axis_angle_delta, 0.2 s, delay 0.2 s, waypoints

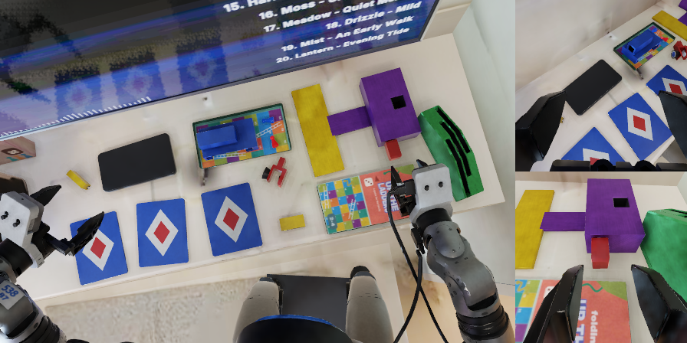R 308 -163 62, 84 23 -49, 26 -96 -1, 40. L 225 346 194, 70 -41 -58, -47 -88 6, 82. Camera 156 -6 850, 18 12 -98, 3 -99 -12

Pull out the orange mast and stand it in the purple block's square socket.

right position: -0.4 0.2 -0.9; rotation: 0.18 -0.96 0.20 0.4; gripper: 4.0
